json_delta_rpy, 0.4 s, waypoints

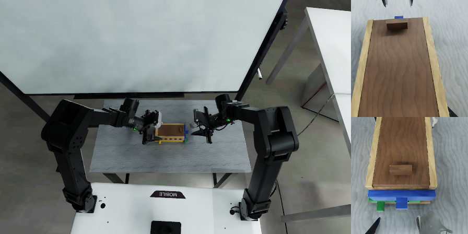R 322 -100 23, -4 74 -67, 100 5 -1, 29. L 317 50 8, 3 -81 -59, -100 -4 0, 72. Camera -86 -24 817, 51 1 -86, 4 -100 1

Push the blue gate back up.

{"right": {"position": {"x": 1.4, "y": 15.8, "z": -12.7}, "rotation": {"roll": -0.3, "pitch": 0.2, "yaw": 0.5}, "grip": 0.05}, "left": {"position": {"x": -0.2, "y": 2.9, "z": -3.8}, "rotation": {"roll": 0.9, "pitch": 0.4, "yaw": 0.5}, "grip": 0.70}}
